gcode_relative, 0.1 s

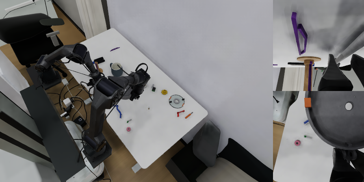R 340 -180 200, -6 17 -98, 94 34 1, 22. L 245 213 20, 6 70 -72, -100 10 1, 34. Camera -2 -611 1095, 34 43 -84, 78 -62 0

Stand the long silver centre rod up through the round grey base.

T1 G91 G1 X0.0 Y0.0 Z0.0 A0.0 B0.0 C0.0 S0.0
T2 G91 G1 X-0.1 Y0.0 Z0.4 A0.0 B0.0 C0.0 S33.8
